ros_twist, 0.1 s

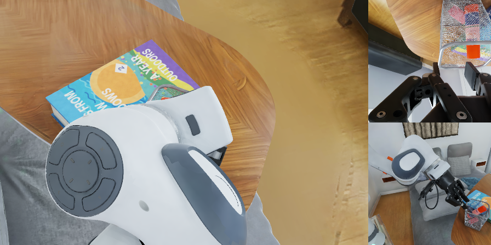R 418 -395 165, 29 -62 -73, 94 35 8, 39. Camera 119 -84 760, 42 -43 -80, -71 -70 0

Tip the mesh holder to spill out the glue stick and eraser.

twist: {linear: {x: 0.000, y: 0.000, z: 0.000}, angular: {x: 0.00, y: 0.00, z: 0.00}}
gripper: {position: 0.040}
